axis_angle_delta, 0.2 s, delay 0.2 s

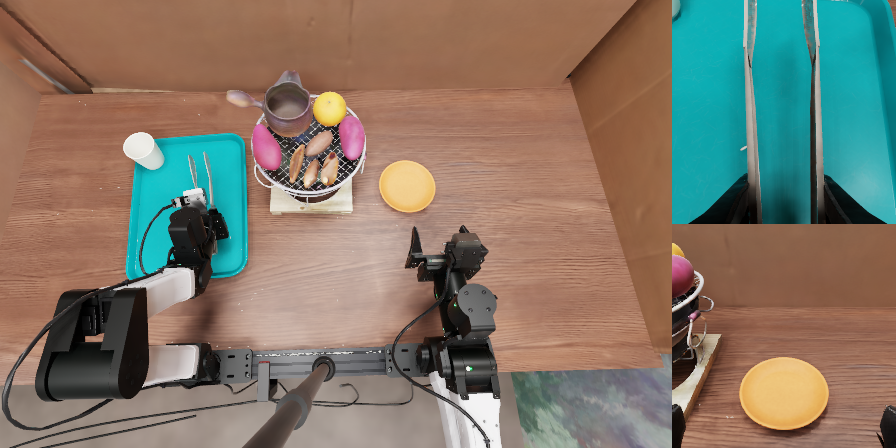R 246 -248 217, 98 0 -21, 0 -100 0, 93. L 363 272 59, 79 15 -60, 19 -98 1, 32. Camera 66 -30 849, 31 -2 -95, -3 -100 1

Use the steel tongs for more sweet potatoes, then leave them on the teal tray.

right position: 0.0 0.0 0.0; rotation: 0.76 0.58 -0.28 0.1
left position: -0.1 -0.2 -3.9; rotation: 0.21 0.66 -0.72 2.2; gripper: 3.0
